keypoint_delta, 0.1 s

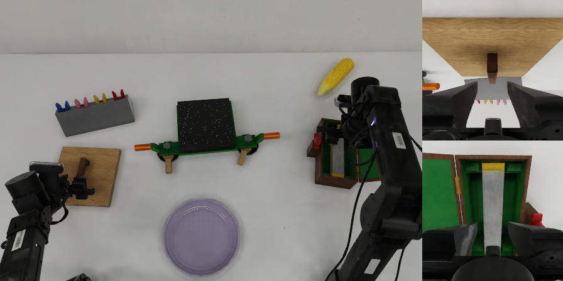R 346 805 407, 2 100 8, -99 0 17, 45. L -389 814 321, 4 68 73, -100 0 5, 45. Camera 885, -2 88 47, 100 2 0

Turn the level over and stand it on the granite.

R500521500504499504495499506 L500500500496501500505501500
